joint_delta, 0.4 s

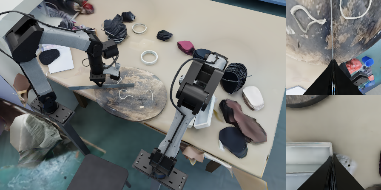R joints -2 122 89 -63 -9 -100, 371 -268 29, -11 16 -98, 99 13 -9, 3. L joints -28 95 56 -57 6 29, 209 149 47, -14 -5 -99, -82 -55 14, 2. Camera -193 -319 869, 46 27 -85, 49 -87 -1

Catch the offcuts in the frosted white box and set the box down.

R505458524479498505497 L500500500500500500498
